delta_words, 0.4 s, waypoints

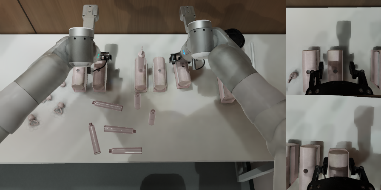R 146 791 499, -3 94 35, 100 1 7, 46. L -138 764 489, -1 89 45, 100 0 1, 57. Camera 872, 1 91 42, 100 -2 0

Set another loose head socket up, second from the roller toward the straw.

R left 9 down 18 away 2 tipnear 1 cw 4 close 46 L right 0 tipaway 0 open 1
